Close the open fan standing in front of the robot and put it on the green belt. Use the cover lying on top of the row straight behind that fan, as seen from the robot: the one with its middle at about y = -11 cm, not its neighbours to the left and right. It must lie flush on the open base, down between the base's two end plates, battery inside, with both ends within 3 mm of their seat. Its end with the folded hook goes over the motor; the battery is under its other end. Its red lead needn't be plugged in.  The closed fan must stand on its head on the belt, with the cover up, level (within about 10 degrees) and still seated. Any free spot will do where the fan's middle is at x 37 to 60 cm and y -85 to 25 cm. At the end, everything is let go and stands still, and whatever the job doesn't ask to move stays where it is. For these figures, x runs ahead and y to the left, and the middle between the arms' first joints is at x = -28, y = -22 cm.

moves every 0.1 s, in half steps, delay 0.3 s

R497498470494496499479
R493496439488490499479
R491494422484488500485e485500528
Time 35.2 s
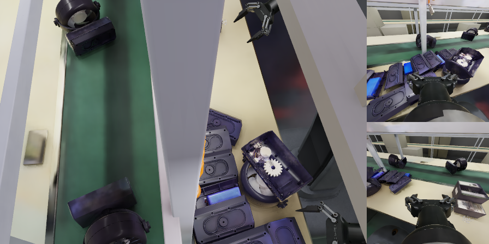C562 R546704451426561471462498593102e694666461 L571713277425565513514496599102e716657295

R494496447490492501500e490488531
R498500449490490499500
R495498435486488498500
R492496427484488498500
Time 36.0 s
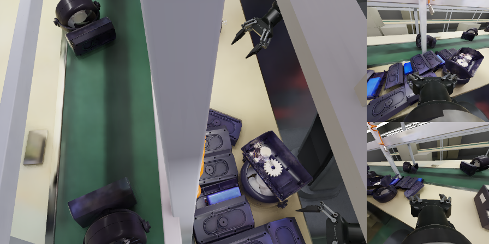C562 R544703428431555452451515586081e688668467 L571713277425565513514496599102e716657295

R496498451488490497500e468502537
R498498449489490495500e463494546
R499504437485488490500
R498500427481486490500
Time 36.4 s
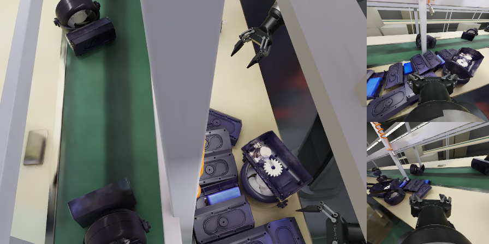C562 R543702416437551441446525580081e682670473 L571713277425565513514496599102e716657295

R497500455489492495500e457498537
R497498453489492493500e450492549
R503504438485486486500
R499502439483486486500
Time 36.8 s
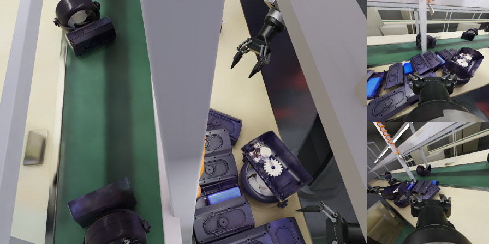C562 R542702404445547431442537572081e674672479 L571713277425565513514496599102e716657295

R499500439482486484500e431516524
R500500432480484482500e422512529
R501506454489488487500
R501504454486488484500
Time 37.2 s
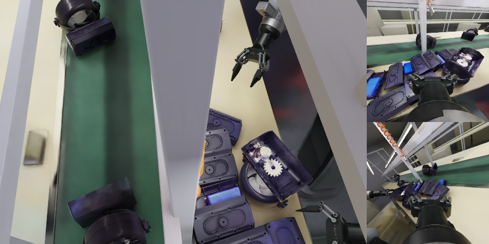C562 R542702392455543422440551562081e663674484 L571713277425565513514496599102e716657295

R503500440480486478500e424512515
R501500438479484473500e404496531
R504508446483482474500
R504510450483482472500
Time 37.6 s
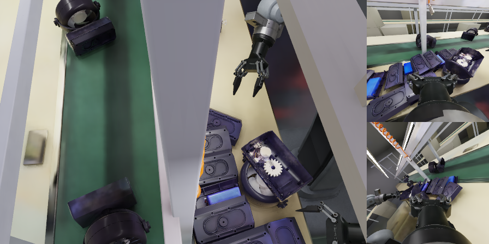C562 R543702380469537412442566548081e650677488 L571713277425565513514496599102e716657295

R506506450481482472500e403486517
R507510458485484472500
R508512463487484470500
R508508463485484470500e405474507
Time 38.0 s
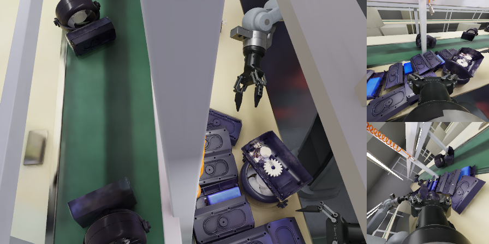C562 R544702367487527404453583529081e631677491 L571713277425565513514496599102e716657295

R506510468487484472500e405470503
R504512484494490483500
R504510486496490483500
R508504483492490479500e440480493
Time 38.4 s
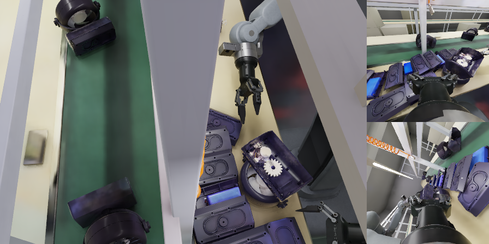C562 R546703358503515401470594513081e614673493 L571713277425565513514496599102e716657295

R506506483492490483500
R503508490497494490500
R501504490497494490500e464486494
R505502491495494489500e456480495
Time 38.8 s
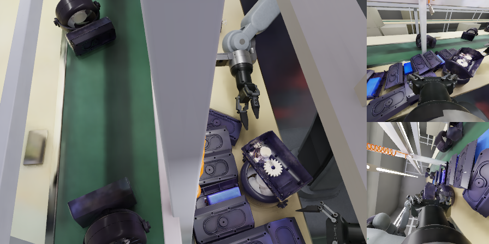C562 R548705354512508401483598506081e602670492 L571713277425565513514496599102e716657295

R503506490497494490500
R505506489497492488500
R503502488495494487500
R503504492497496494500
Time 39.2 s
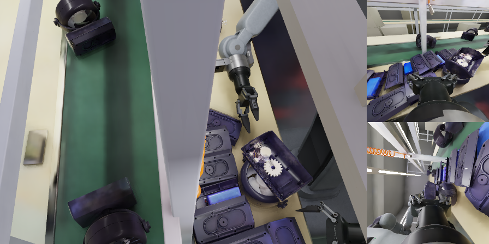C562 R549705352517504402491600502081e595667491 L571713277425565513514496599102e716657295

R502504496e478486496
Re484488500
hold
hold
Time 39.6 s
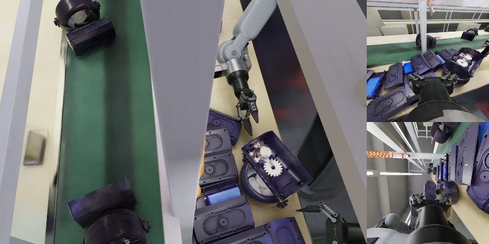C562 R550706350520500402497600499081e589666489 L571713277425565513514496599102e716657295

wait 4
R504502478
R507504458
R510500465
R509500471e469488486
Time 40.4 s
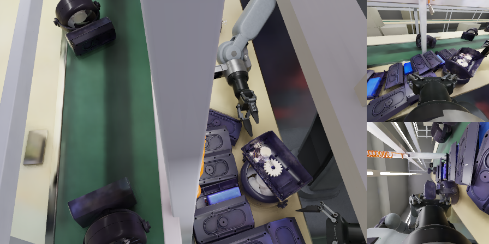C562 R549706350520500402497600499081e587665488 L571713277425565513514496599102e716657295

R509502471e461482486
R514498469
R508498481
R506498483
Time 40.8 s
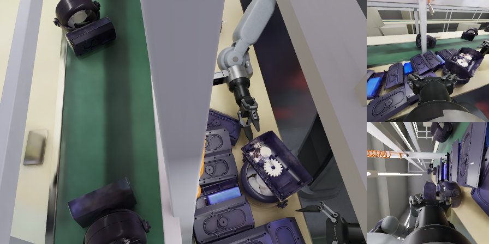C562 R550707343520500402497600499081e584665485 L571713277425565513514496599102e716657295

R506500483e473484489
R506498483e467480488
R508500487
R508498487
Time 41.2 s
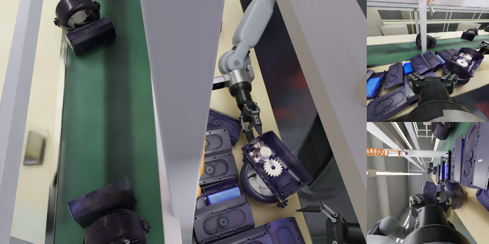C562 R551707340520500402497600499081e581664483 L571713277425565513514496599102e716657295

R508498485
R506498485e477488487
R505498489e475482489
R507500495500498502460
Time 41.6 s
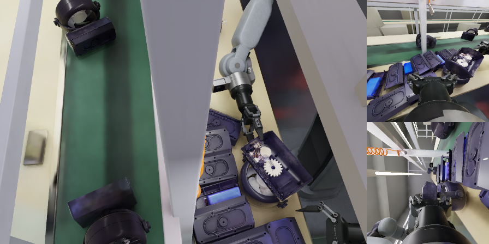C562 R551707337520500402497600499081e577662482 L571713277425565513514496599102e716657295

R504500496500498500460
R504500496500498500470
R504500496500498500479
R504500496498500500479
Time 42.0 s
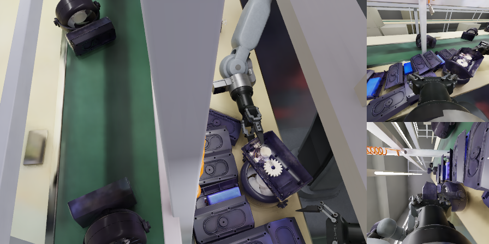C562 R552707336520500402497600499066e574660481 L571713277425565513514496599102e716657295

R504500498498500500479
hold
hold
hold
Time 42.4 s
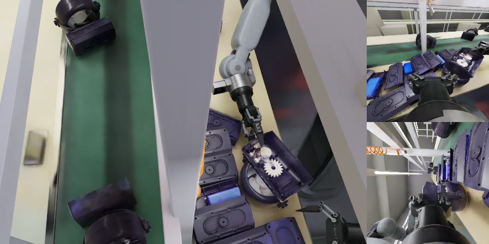C562 R552707336521500402496600499063e574660481 L571713277425565513514496599102e716657295

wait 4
R507472505500508500490
R515442512500514500490
R520418516498516500490 Le505476476
R511428507496512502490 Le505470470
R513430508496512502490
R511426511498516502490
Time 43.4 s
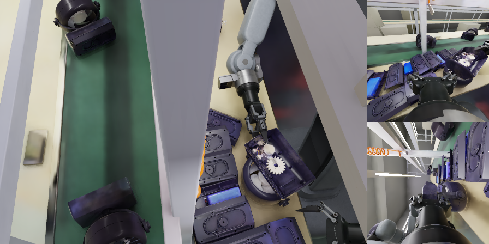C562 R554702338514501401497600501063e578657486 L571713277425565513514496599102e716656295

R514410516496518502490
R513430510496512502490 Le504466468
R490440515496518502490e537488528 L494502513491506507460e506458466
R461440524498528502490e543486531 L491506529481514512460
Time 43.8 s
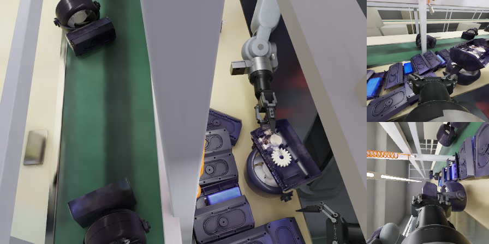C562 R557690340503502400497600502063e584652494 L571713277425565513514496599102e717653292

R463442524496526502490 L490504533485512510460
R458462517496520502490 L491500529487510511460
R442482517498520502490 L489500527485512512465
R423488521500524504490 L491502527485512512478
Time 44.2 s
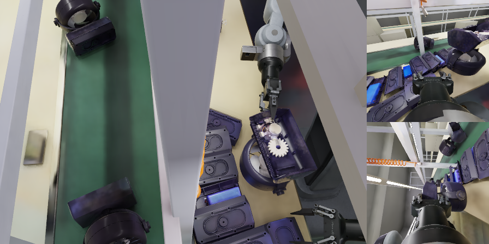C562 R553681345487501401497600501063e591649500 L569713280423562512520506598066e717649289

R446490516500516502490 L494502517491508507492
R448490516498516502490 L494502517491508507500
R433492519498522502490 L492502521485510510500
R421492521498524504490e507520495 L491504525485510512500
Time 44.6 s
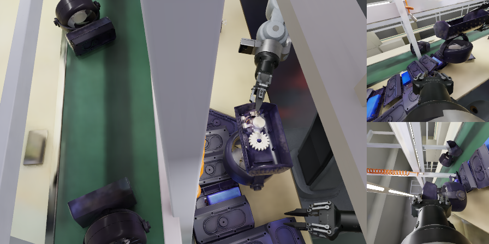C562 R543679349473501404497600501063e593649501 L566713285419557512527519595027e718648289

R448488512498514504490e509518495 L494502517491508509500
R446488516500516502490 L494502517491508507500
R431488518500522502490 L490500519485510510500
R423486521498524504490 L489500525486510513500
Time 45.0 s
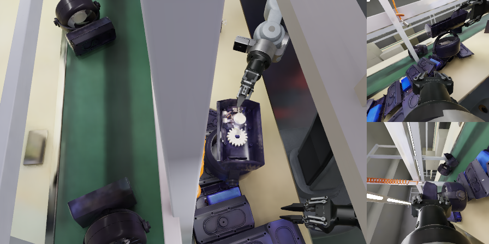C562 R531680353460501408498600502063e593650500 L564713289416553512532531590026e717648288

R448488512498516504490 L494500517491506509500
R446490514498516504490 L496502516491508509500
R432488516498520504490 L492500521487510511500
R421486521500524504490e498532482 L491502523486512513500
